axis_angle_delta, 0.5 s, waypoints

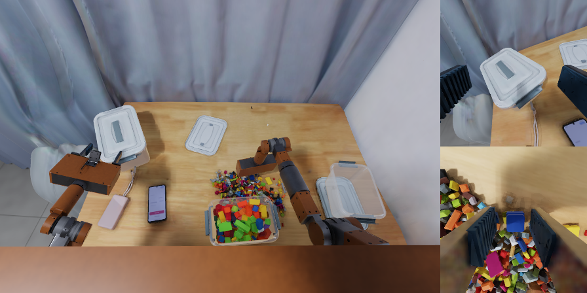R 507 -146 41, 13 3 -99, 21 -98 0, 33. L 460 400 313, 93 2 -37, -11 -94 -33, 88. Base. Camera 64 -2 920, 57 0 -82, 0 -100 0

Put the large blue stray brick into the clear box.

right position: 0.1 0.0 -0.8; rotation: 0.10 0.41 -0.91 0.1; gripper: 3.2
left position: 0.0 0.0 0.0; rotation: 0.09 -0.87 -0.49 0.1
base: 0.0 0.0 0.0
